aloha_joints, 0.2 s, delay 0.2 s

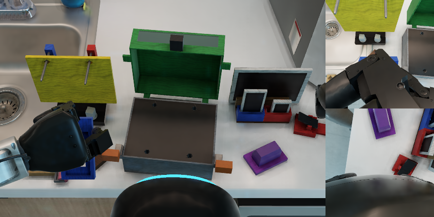R joints -54 -77 61 2 -4 26 15, 351 -269 68, -7 16 -99, 97 23 -3, 64, tips -44 43 122, -44 117 117, -61 44 48. L joints -49 101 -65 -24 53 -9 40, 288 165 129, 56 -1 -83, 0 -100 1, 54, tips 42 54 124, 45 117 118, 60 45 48. Camera -114 -2 757, 59 3 -81, 4 -100 -2
[-0.851, 1.769, -1.131, -0.420, 0.930, -0.158, 0.704, 0.55, 0.042, 0.054, 0.124, 0.045, 0.117, 0.118, 0.060, 0.045, 0.048, -0.936, -1.349, 1.068, 0.041, -0.073, 0.448, 0.266, 0.67, -0.044, 0.043, 0.122, -0.044, 0.117, 0.117, -0.061, 0.044, 0.048]

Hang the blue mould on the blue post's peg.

[-0.697, 1.718, -1.212, -0.260, 1.175, 0.280, 1.004, 0.40, 0.042, 0.054, 0.124, 0.045, 0.117, 0.118, 0.060, 0.045, 0.048, -0.981, -1.208, 1.127, 0.165, -0.171, 0.652, 0.271, 0.64, -0.044, 0.043, 0.122, -0.044, 0.116, 0.117, -0.061, 0.044, 0.048]
